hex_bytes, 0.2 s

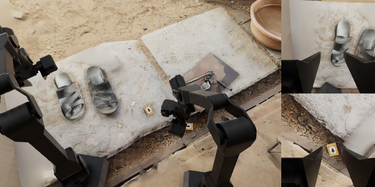R 173 871 281, 8 100 -4, 39 1 92, 40. L -393 713 386, -4 99 9, 87 -1 49, 50. Camera 905, 0 91 42, 100 0 0

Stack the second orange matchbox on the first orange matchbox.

6408428557EA7E45A687E8008008008008008006C1
